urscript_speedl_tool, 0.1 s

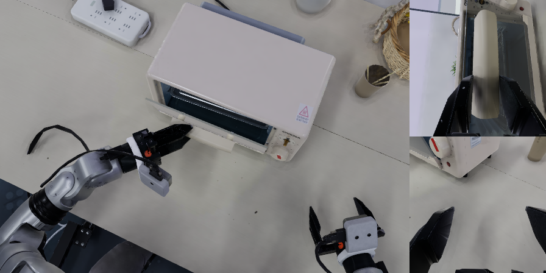R 245 753 116, -15 38 91, 98 -6 19, 82. L -33 679 238, 89 12 43, -6 99 -15, 28. Camera 822, 0 95 32, 100 0 0

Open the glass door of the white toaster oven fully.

speedl(in_tool([0.000, 0.000, 0.000, 0.00, 0.00, 0.00]), a=5) # right
rq_move(0) # right
speedl(in_tool([0.049, 0.080, -0.058, 0.13, 0.00, 0.07]), a=5) # left
rq_move(180) # left
